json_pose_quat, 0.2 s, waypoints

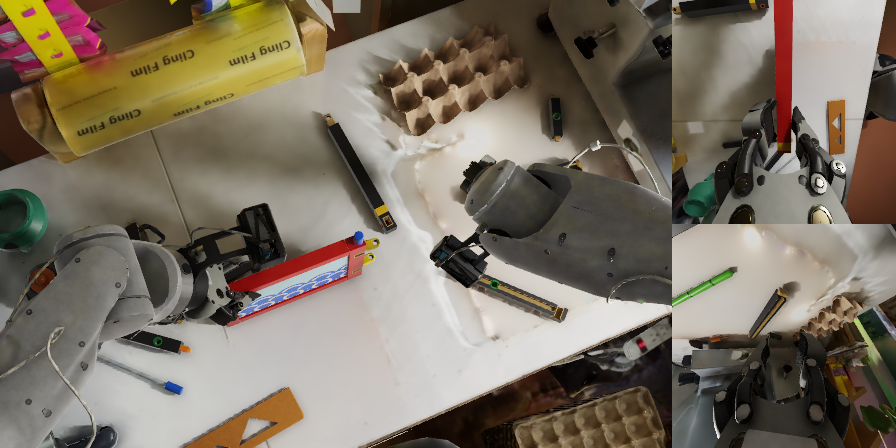R 447 -336 109, 38 -25 -89, 84 51 21, 39. L 435 27 151, 0 -50 -86, -100 1 -1, 19. Camera 200 2 1063, 28 -12 -95, -39 -92 0
{"right": {"position": [0.447, -0.336, 0.109], "rotation": [0.233, 0.497, 0.836, -0.013], "gripper": 0.039}, "left": {"position": [0.435, 0.027, 0.151], "rotation": [0.183, 0.678, -0.688, 0.185], "gripper": 0.019}}

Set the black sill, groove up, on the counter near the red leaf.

{"right": {"position": [0.451, -0.351, 0.093], "rotation": [0.197, 0.560, 0.804, -0.037], "gripper": 0.040}, "left": {"rotation": [0.183, 0.678, -0.687, 0.185], "gripper": 0.003}}
